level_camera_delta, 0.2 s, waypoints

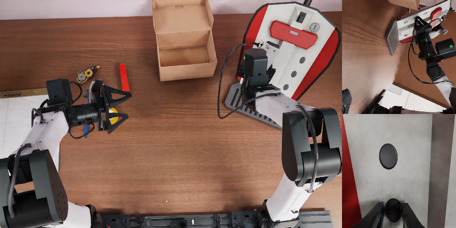R 286 818 488, 34 54 77, 90 3 -43, 19. L -130 761 305, 91 30 30, 20 -93 32, 93. Camera 913, 0 94 35, 100 0 0

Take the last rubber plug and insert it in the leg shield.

R499497500500499501517 L500500500500500500501
